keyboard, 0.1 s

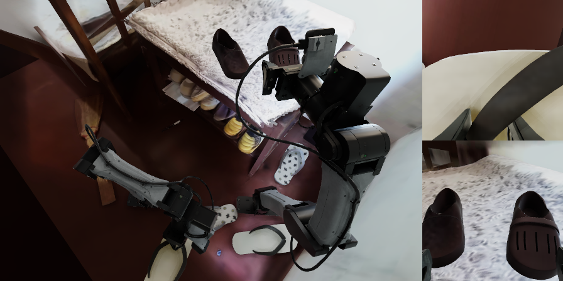R 177 308 369, -20 18 96, 98 -1 21, 97. L -95 724 3, -15 84 -52, -37 -54 -76, 30. Camera 871, 2 88 47, 100 -2 0

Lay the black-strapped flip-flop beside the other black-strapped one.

R> r1 s1 L> x30
